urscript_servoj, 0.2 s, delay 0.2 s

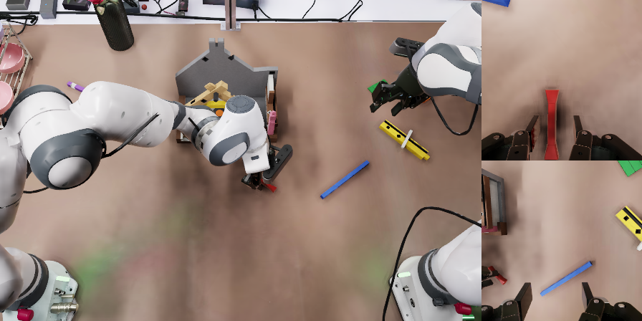R joints 38 -24 -28 -146 4 127 9, 409 -406 259, 0 25 -97, 2 -97 -25, 61. L joints -45 41 -18 -101 -5 147 74, 301 -88 29, -17 -21 -96, -79 61 1, 42. Camera -188 0 1147, 45 -2 -89, -1 -100 1
servoj([0.6673, -0.4244, -0.4877, -2.5434, 0.0699, 2.2197, 0.1578]) # right
rq_move(78) # right
servoj([-0.7912, 0.7189, -0.3123, -1.7707, -0.0881, 2.5670, 1.2851]) # left
rq_move(131) # left

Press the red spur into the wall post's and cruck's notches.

servoj([0.6673, -0.4244, -0.4861, -2.5434, 0.0699, 2.2198, 0.1578]) # right
rq_move(79) # right
servoj([-0.8043, 0.7522, -0.3023, -1.7402, -0.0746, 2.5725, 1.2794]) # left
rq_move(130) # left
